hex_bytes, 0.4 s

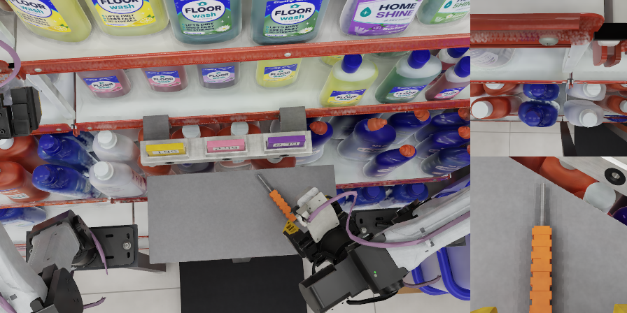R 122 1035 121, -44 69 57, 77 -3 63, 51. L -354 795 255, -5 87 48, 100 2 7, 94. Camera 1116, 0 98 22, 100 0 0

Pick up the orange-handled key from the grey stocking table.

7A079180482183081F794800800800800800800000
